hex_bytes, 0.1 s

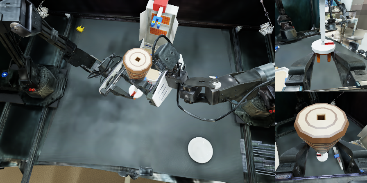R 8 493 258, -78 43 47, 52 2 85, 57. L -5 657 263, 82 0 -57, -57 -1 -82, 34. Camera 802, 1 93 38, 100 -1 0

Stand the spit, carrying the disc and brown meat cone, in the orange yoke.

7E37FB80C800800800BDE8008008007F9802806FFF
